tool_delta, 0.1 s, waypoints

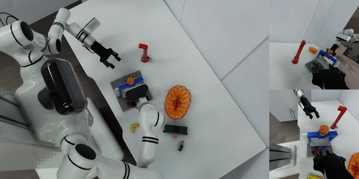R 6 1244 300, -18 88 44, 92 0 38, 23. L -106 1221 479, 77 29 -57, -43 -42 -80, 55. Camera 1347, -1 96 27, 100 1 0

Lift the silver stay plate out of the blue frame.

R507497504501500499501
